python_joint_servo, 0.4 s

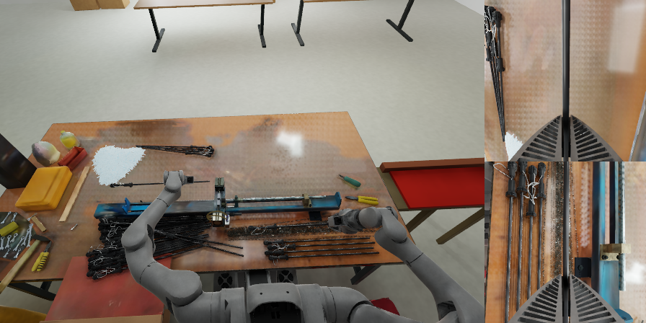R joints -157 -72 73 -137 4 -26 67, 384 -345 225, 37 17 -91, 92 1 38, 7. L joints 19 57 76 -82 21 33 -54, 719 451 145, 51 25 -82, -85 0 -53, 7. Camera -119 66 1295, 65 -1 -76, -4 -100 -2
right.servo_j([-2.738, -1.262, 1.267, -2.391, 0.078, -0.454, 1.163])
right.gripper.move(0.007)
left.servo_j([0.325, 0.997, 1.335, -1.429, 0.364, 0.569, -0.949])
left.gripper.move(0.007)

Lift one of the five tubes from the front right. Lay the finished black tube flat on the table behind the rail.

right.servo_j([-2.715, -1.416, 1.232, -2.385, 0.129, -0.588, 1.091])
right.gripper.move(0.000)
left.servo_j([0.375, 0.856, 1.341, -1.157, 0.331, 0.439, -0.805])
left.gripper.move(0.000)
